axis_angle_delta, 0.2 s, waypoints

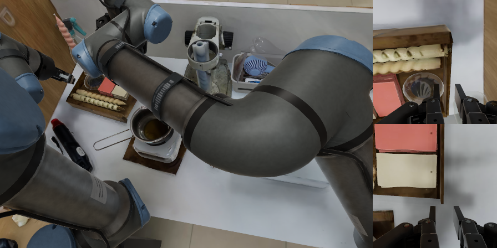R 569 292 105, 1 8 -100, 99 -15 0, 23. L 489 522 110, 35 0 -94, 21 97 8, 21. Camera 74 -14 753, 42 16 -89, 17 -98 -9

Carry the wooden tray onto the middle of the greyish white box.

right position: 0.0 0.2 -1.4; rotation: 1.00 0.05 0.03 0.1; gripper: 2.4
left position: 0.4 0.1 -1.2; rotation: 0.92 0.39 0.00 2.5; gripper: 2.0
